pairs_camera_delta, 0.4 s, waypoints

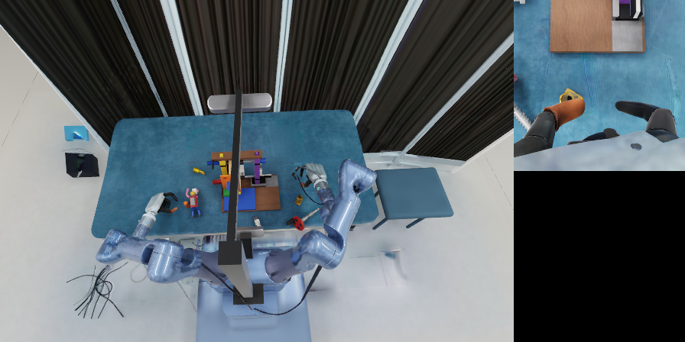R 210 41 1261, -47 42 78, -4 -89 45, 32, tips 2 100 113, -8 128 135, -13 79 74, -29 85 66, -47 88 59. L -389 162 1308, 84 15 53, -11 -90 43, 31, tips -2 101 114, 14 131 135, 23 76 91, 36 82 75, 55 87 71. Camera 1265, -1 -48 -88

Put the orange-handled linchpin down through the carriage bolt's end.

R: position x=+0 y=+0 z=+0 rotation rx=+0.0 ry=-0.1 rz=-0.1 grip=+7 thumb thumb_x=+0 thumb_y=+0 thumb_z=-1 index index_x=+0 index_y=+0 index_z=+0 ring ring_x=+0 ring_y=+0 ring_z=+0 little little_x=+0 little_y=+0 little_z=+0 | L: position x=+14 y=-1 z=+4 rotation rx=-2.3 ry=+2.2 rz=-1.7 grip=+7 thumb thumb_x=+0 thumb_y=+0 thumb_z=-1 index index_x=+0 index_y=+0 index_z=+0 ring ring_x=+0 ring_y=+0 ring_z=+0
